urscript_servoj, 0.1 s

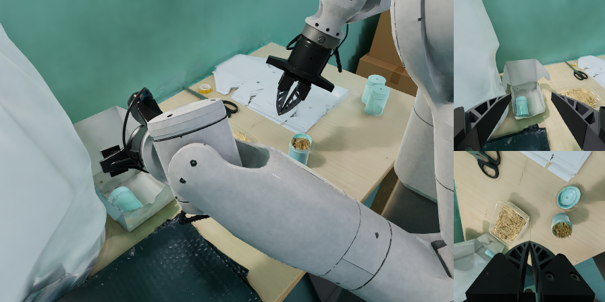R joints -36 -40 9 -123 171 -38 -55, 305 -10 149, 15 38 -91, -84 -44 -32, 0. L joints 115 -83 -126 -133 9 48 -56, 365 313 222, 80 -21 -57, -26 -97 0, 80. Camera -36 539 616, 49 -54 -68, -74 -68 0
servoj([-0.6330, -0.7050, 0.1545, -2.1495, 2.9870, -0.6589, -0.9660]) # right
rq_move(253) # right
servoj([2.0041, -1.4559, -2.1997, -2.3274, 0.1580, 0.8448, -0.9765]) # left
rq_move(0) # left

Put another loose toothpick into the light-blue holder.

servoj([-0.8438, -0.5917, 0.3494, -2.1928, 3.0694, -0.6028, -0.9043]) # right
rq_move(255) # right
